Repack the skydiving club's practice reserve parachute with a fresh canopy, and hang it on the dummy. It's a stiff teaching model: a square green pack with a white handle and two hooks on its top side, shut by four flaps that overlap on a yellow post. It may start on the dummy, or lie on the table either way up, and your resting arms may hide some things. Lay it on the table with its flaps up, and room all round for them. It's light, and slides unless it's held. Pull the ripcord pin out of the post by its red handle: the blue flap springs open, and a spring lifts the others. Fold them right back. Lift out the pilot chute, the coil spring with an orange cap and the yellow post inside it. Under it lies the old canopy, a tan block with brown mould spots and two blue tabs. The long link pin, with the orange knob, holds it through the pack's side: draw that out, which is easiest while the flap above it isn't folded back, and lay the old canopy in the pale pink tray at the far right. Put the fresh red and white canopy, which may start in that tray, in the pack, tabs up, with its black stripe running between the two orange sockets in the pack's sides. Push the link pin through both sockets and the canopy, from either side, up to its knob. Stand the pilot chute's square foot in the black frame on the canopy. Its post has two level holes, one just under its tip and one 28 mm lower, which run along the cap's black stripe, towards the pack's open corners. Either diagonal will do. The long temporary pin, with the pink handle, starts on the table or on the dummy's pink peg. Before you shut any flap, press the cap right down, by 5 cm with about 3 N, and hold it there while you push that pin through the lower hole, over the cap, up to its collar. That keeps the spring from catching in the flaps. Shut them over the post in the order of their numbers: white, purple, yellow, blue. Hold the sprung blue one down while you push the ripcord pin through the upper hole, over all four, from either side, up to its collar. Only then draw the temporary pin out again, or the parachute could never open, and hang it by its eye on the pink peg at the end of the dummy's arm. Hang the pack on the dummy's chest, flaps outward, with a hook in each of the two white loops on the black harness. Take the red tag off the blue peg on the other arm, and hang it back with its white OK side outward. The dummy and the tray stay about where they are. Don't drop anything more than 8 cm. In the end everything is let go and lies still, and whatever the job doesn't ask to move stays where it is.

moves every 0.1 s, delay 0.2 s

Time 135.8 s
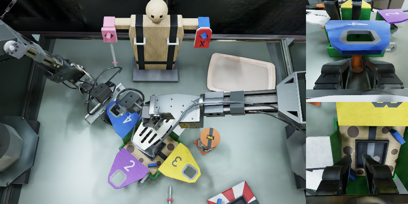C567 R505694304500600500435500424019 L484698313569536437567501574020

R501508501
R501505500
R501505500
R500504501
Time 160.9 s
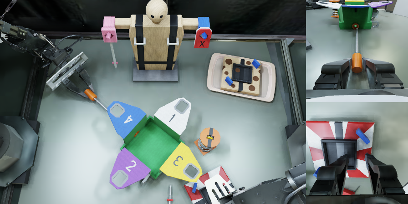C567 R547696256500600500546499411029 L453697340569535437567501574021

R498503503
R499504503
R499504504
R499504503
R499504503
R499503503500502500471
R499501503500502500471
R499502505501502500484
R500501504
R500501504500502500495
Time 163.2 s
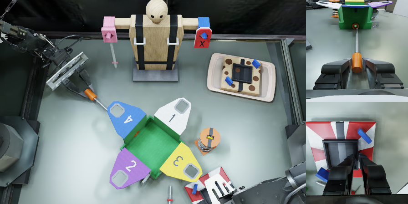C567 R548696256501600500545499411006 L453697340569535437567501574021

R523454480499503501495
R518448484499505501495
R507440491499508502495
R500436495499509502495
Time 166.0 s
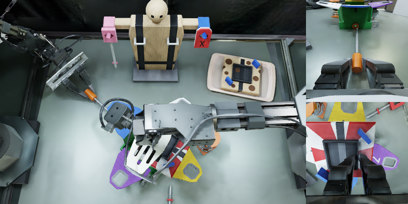C567 R502665287502600500445501416006 L453697340569535437567501574021

R486491513500507503495
R492493510500505503495
R495496508500504503495
R496498507500503503495
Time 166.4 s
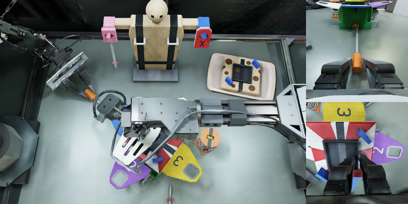C567 R498667291503600500439502421006 L453697340569535437567501574021

R497499507500503503495
R498501506500503502495
R498501507500503502495
R499499507500503502495
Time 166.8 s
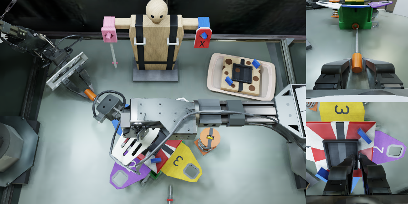C567 R497669291501600500438501421006 L453697340569535437567501574021

R499496507
R499493507
R499492507
R499492507
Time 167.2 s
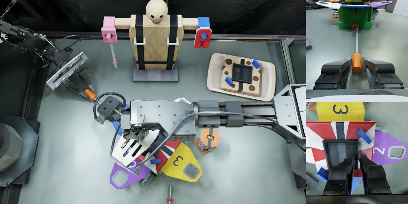C567 R497671291501600500438501421006 L453697340569535437567501574021

R498492507
R498491506
R499491506
R498491507
R498491506
R499492507
R499491507
R498491507
R498491507
R498491506
R498491507
R498491507
R499491506
R499492503
R499492501
R499492500
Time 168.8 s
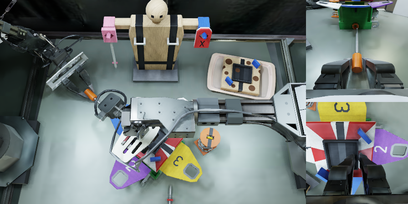C567 R497671293501600500437501423006 L453697340569535437567501574021

R499492499
R499492500
R499492499
R499492499
R499492499
R499496500
R499500502
R500505501
R500508502
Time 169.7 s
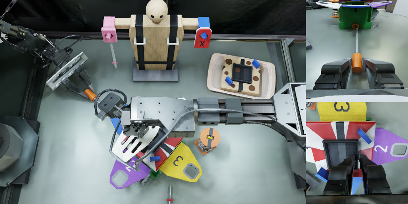C567 R496672293501600500436500423006 L453697340569535437567501574021

R500511502
R500513501
R500514501
R501515500
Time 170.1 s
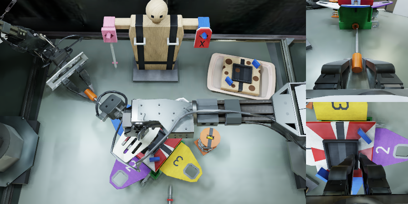C567 R496676293500600500436500423006 L453697340569535437567501574021

R501521500
R501526500
R501529501
R501526500
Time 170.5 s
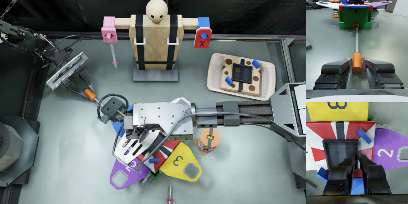C567 R496681293499600500436499423006 L453697340569535437567501574021

R502521501
R502517501
R501515501
R501513501
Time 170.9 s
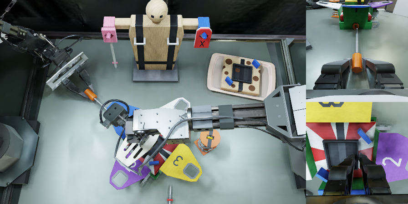C567 R496689293499600500436499423006 L453697340569535437567501574021

R502512501
R501509501
R501509501
R501509500
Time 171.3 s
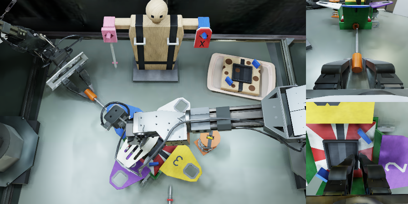C567 R496692293499600500436499423006 L453697340569535437567501574021

R502510501
R502508501
R502505500
R502503501
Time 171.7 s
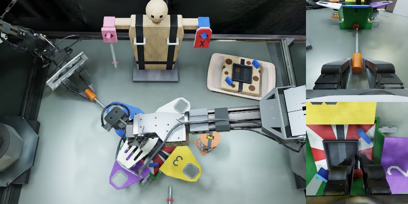C567 R496694293499600500436499423006 L453697340569535437567501574021

R502503501
R501503501
R502503501
R502503500
R501502500
R501502501
R501502501
hold
R501502500
R501502501
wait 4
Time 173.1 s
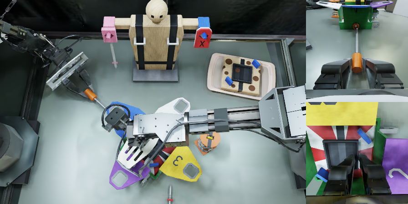C567 R496695293499600500436499423006 L453697340569535437567501574021

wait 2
R501503501
R501506500
R501506500
R501505500
R501504500
R501505500
R501505500
R501505500
R501505501
R501505501
R501505500
R501505500500500499514 L500500498
R501505500500500499511 L500500497500499500490
R501505500500501499508 L500500495
R501505498 L500500494500498500490
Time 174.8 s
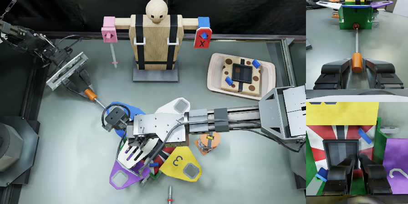C567 R496695294499600500436499423011 L453697340569535437567501574021

R501504498 L500499496
R501504498 L501498498
R501504498 L500498499
R501504498 L500498499
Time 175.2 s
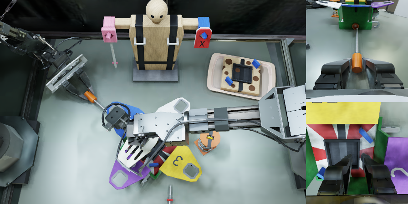C567 R496695294499600500436500423015 L453698339570535438566502575021

R501504498 L500498499
R501505498
R501505498
R501504498
R501505498
R501504498
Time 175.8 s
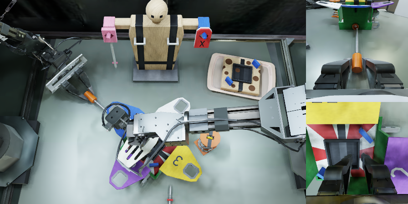C567 R496695294499600500436500423015 L453697338570535438566501575021

R501504498
R501505498
R501504498 L502500498
R501505498 L504500497
R501505498 L506500496
R501505498 L508500494
R501505498 L507500494
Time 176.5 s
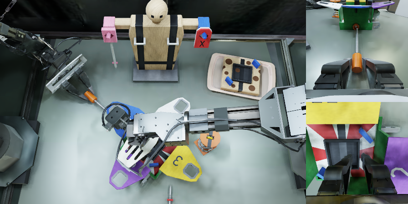C567 R496695294499600500436500423015 L453697338571535439565501576021

R501505498 L506500494
R501504498 L507500494
R501504498 L507500493
R501505498 L507501493
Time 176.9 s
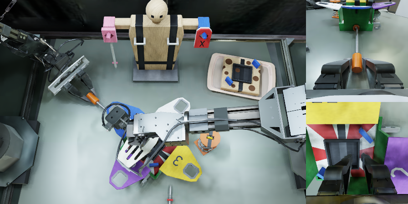C567 R496695294499600500436500423015 L455697337571535439565501576021

R501505498 L507501493
R501504498 L507500493
R501505498 L507501492
R501505498 L508500492
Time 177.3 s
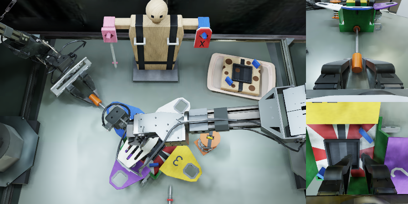C567 R496695294499600500436500423015 L457697335571535439565501576021

R501504498 L507501493
R501504498 L507501493
R501505498 L507500493
R501505498 L507501493
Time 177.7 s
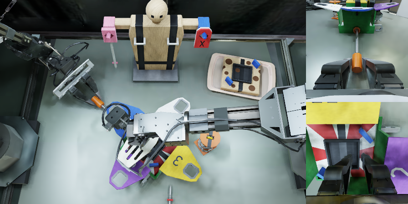C567 R496695294499600500436500423015 L459697334571535439565501576021

R501505498 L507500493
R501504498 L507501493
R501505498 L506501493
R501505498 L507500493
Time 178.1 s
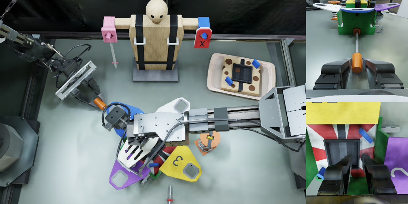C567 R496695294499600500436500423015 L461697332571535439565501576021

R501504498 L507500492
R501504498 L507501492
R501505498 L507501493
R501505498 L507500492
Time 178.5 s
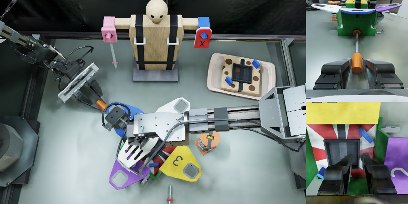C567 R496695294499600500436500423015 L463697330571535439565501576021

R501504498 L506501493
R501505498 L506501493
R501505498 L507500492
R501504498 L507501492
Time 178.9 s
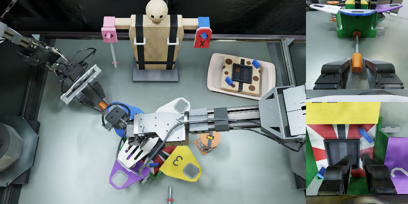C567 R496695294499600500436500423015 L465697329571535439565501576021

R501505498 L507500492
R501505498 L507501493
R501504498 L506501493
R501505498 L507501492
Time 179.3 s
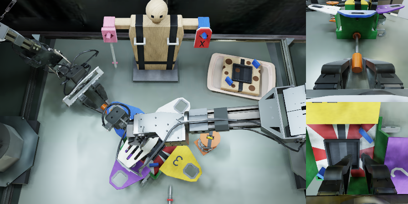C567 R496695294499600500436500423015 L467697327571535439565501576021

R501505498 L507500492
R501504498 L507501493
R501505498 L507501492
R501505498 L507501492
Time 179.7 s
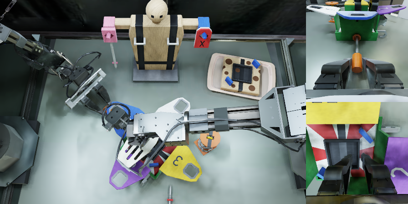C567 R496695294499600500436500423015 L469697325571535439565501576021

R501505498 L506501492
R501505498 L506500493
R501505498 L506501492
R501505498 L506501492
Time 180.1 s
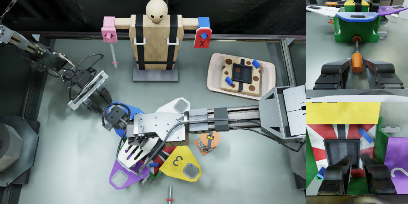C567 R496695294499600500436500423015 L471697324571535439565501576021

R501505498 L507501493
R501505498 L507501492
R501505498 L506501492
R501505498 L506501492
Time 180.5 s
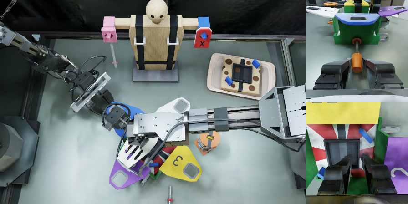C567 R496695294499600500436500423015 L473697322571535439565501576021

R501505498 L507501493
R501504498 L507501492
R501505498 L506501492
R501504498 L507501492
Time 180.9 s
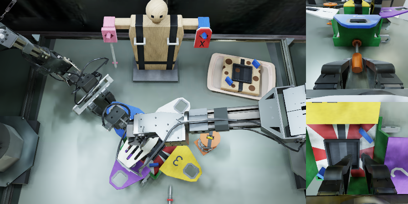C567 R496695294499600500436500423015 L475697320571535439565501576021

R501504498 L506501492
R501505498 L506501492
R501505498 L506501491
R501504498 L506501492
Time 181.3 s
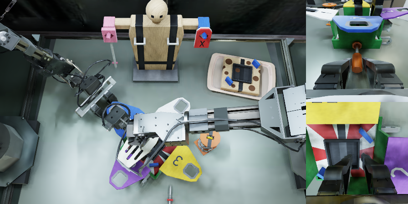C567 R496695294499600500436500423015 L478697319571535439565501576021

R501505498 L506501492
R501505498 L506501491
R501505498 L506501492
R501505498 L506501492
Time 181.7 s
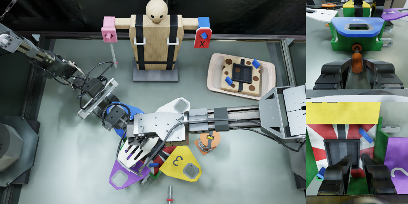C567 R496695294499600500436500423015 L480697317571535439565501576021

R501504498 L507501492
R501505498 L506501492
R501504498 L506501492
R501505498 L506501491
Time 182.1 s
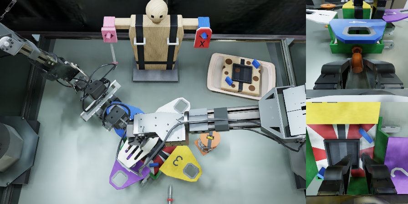C567 R496695294499600500436500423015 L481697315571535439565501576021

R501504498 L507501491
R501505498 L507501491
R501505498 L508501489
R501504498 L508501490
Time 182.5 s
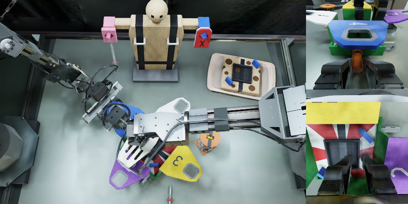C567 R496695294499600500436500423015 L483697314572535440564500577021

R501505498 L505501492
R501505498 L503501495
R501504498 L503501495
R501505498 L503501495
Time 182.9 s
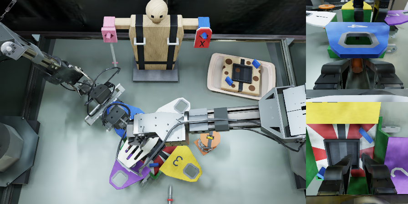C567 R496695294499600500436500423015 L485697313571535440564501577021

R501504498 L502501495
R501504498 L502501495
R501504498 L502501495
R501505498 L502501495
R501505498 L502501495
R501505498 L502501495
R501504498 L502501496
R501505498 L502501496
R501505498 L502501496500502500536
R501504498 L502501495500502500536
R501504498 L502501497500501500528
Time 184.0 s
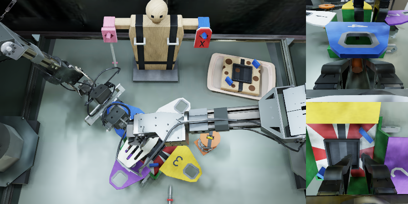C567 R496695294499600500436499423015 L485697312571536440564501576024

R501505498 L501501504500499500508
R501504498 L500501506
R501504498 L500501506
R501505498 L500501506
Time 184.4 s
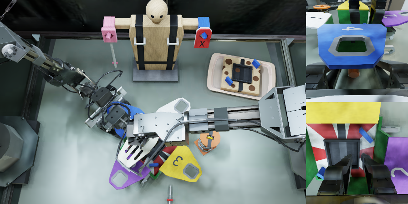C567 R496695294499600500436500423015 L485697310570536438567501575054

R501494498 L500501506
R501484498 L500501505
R500475498 L489496514
R497469498 L478490523
R496470498 L478488524
R495466497500500503500 L474485522501498501500
R496464498500500503500 L471484519502498503500
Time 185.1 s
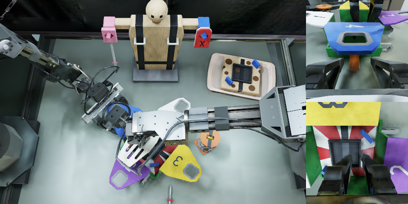C567 R498692294503600500436502423015 L481696314570536438566501575054

R496466498500500503500 L473486516502497504500
R500466498500504504500 L470485513503493509500
R505464499500507504500 L466481510505491514500
R512467500500510503500 L465480510507489517500
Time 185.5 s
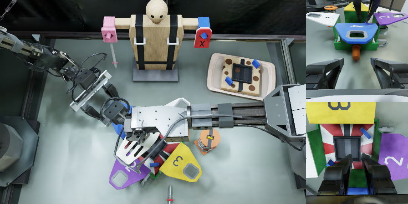C567 R498685294503600500435502424015 L473691321570540441564502577054

R517475502500512502500 L466482509508488517500
R520482504500513502500 L468484507509487517500
R520486504500514502500 L470484507509486516500
R519488504500514502500 L472485508509484515500
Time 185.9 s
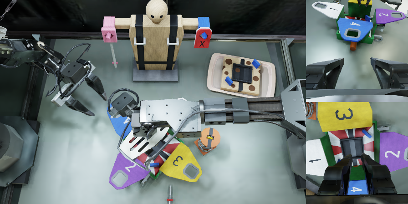C567 R502677294502600500426502432015 L462683324567558454552507585054

R520490503500514502500 L474485509509483513500
R519489503500513502500 L477486509510483512500
R520490503500513502500 L478486508510483512500
R520491504500513501500 L482487507510483510500
